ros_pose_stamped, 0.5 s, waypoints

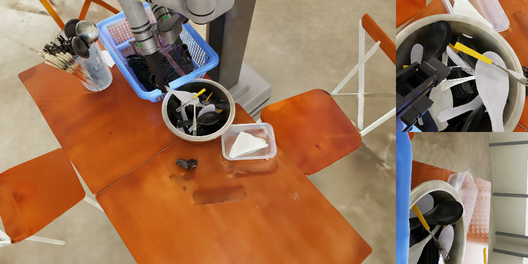R 260 235 220, 21 88 -42, -1 43 90, 44. L 359 229 190, 3 39 -92, 86 45 22, 14. Camera 629 697 916, -30 -33 -89, -75 66 0
right_pose: {position: {x: 0.2602, y: 0.2348, z: 0.2202}, orientation: {x: 0.049, y: 0.841, z: 0.531, w: 0.092}}
right_gripper: {position: 0.0442}
left_pose: {position: {x: 0.3587, y: 0.2290, z: 0.1902}, orientation: {x: -0.491, y: -0.848, z: -0.182, w: 0.086}}
left_gripper: {position: 0.0145}

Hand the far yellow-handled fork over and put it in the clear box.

right_pose: {position: {x: 0.2763, y: 0.3165, z: 0.1857}, orientation: {x: 0.033, y: 0.842, z: 0.530, w: 0.097}}
right_gripper: {position: 0.0455}
left_pose: {position: {x: 0.3602, y: 0.2262, z: 0.1911}, orientation: {x: -0.488, y: -0.849, z: -0.181, w: 0.085}}
left_gripper: {position: 0.0000}
